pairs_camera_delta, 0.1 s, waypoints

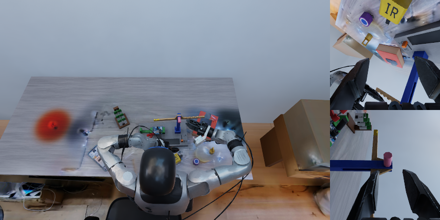R 113 63 917, -89 -38 24, -2 -50 -87, 33. L 41 190 953, 68 21 70, -63 -34 70, 66. Camera 1049, -2 -50 -87

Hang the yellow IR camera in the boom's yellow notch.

R: position x=+1 y=+2 z=+2 rotation rx=+0.0 ry=+0.3 rz=+0.1 grip=+1 | L: position x=-1 y=+23 z=+15 rotation rx=+1.7 ry=-6.6 rz=+10.4 grip=+1
